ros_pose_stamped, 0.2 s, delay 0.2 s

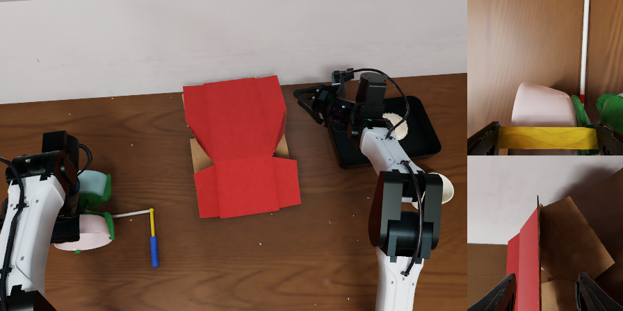R 633 -201 118, 61 74 -29, 0 -36 -93, 40. L 334 350 146, -4 39 -92, 99 13 2, 61. Camera 69 3 896, 47 -3 -88, -8 -100 -1
right_pose: {position: {x: 0.6328, y: -0.2014, z: 0.1184}, orientation: {x: -0.781, y: 0.184, z: -0.266, w: 0.534}}
right_gripper: {position: 0.0397}
left_pose: {position: {x: 0.3342, y: 0.3498, z: 0.1464}, orientation: {x: -0.644, y: -0.738, z: -0.139, w: 0.146}}
left_gripper: {position: 0.0612}

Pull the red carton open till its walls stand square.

right_pose: {position: {x: 0.6497, y: -0.1843, z: 0.1178}, orientation: {x: -0.775, y: 0.171, z: -0.271, w: 0.545}}
right_gripper: {position: 0.0400}
left_pose: {position: {x: 0.3320, y: 0.3609, z: 0.1505}, orientation: {x: -0.653, y: -0.716, z: -0.157, w: 0.190}}
left_gripper: {position: 0.0484}
